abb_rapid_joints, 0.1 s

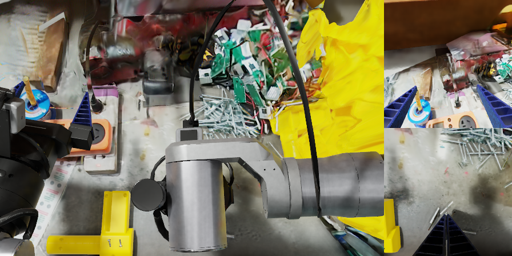R joints -73 -28 76 -106 -53 86 0, 313 -1 53, 25 2 -97, 8 -100 0, 4. L joints 11 11 1 -133 16 40 94, 445 227 192, 96 -13 -26, -14 -99 -2, 103. Camera 148 -2 835, 35 1 -94, 3 -100 0
T_ROB_R: MoveAbsJ [-73.2,-27.9,76.1,-106.4,-53.2,86.2,0.5], vmax, fine, tool0;
T_ROB_R: g_MoveTo 4.4;
T_ROB_L: MoveAbsJ [10.9,11.2,0.9,-133.3,15.9,39.6,94.4], vmax, fine, tool0;
T_ROB_L: g_MoveTo 103.4;

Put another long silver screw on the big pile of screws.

T_ROB_R: MoveAbsJ [-75.1,-29.4,72.8,-94.4,-57.9,81.8,-9.6], vmax, fine, tool0;
T_ROB_R: g_MoveTo 0.0;
